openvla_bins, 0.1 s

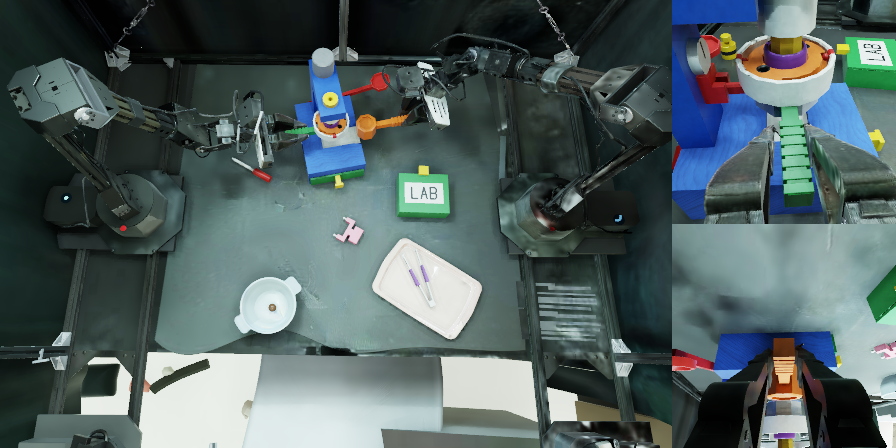R 156 -242 995, -55 34 76, 19 94 -29, 16. L -74 -205 960, 95 -13 27, 20 94 -27, 16. Camera 983, 1 -27 -96

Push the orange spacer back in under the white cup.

127 129 130 128 128 128 0 128 128 128 128 128 128 0
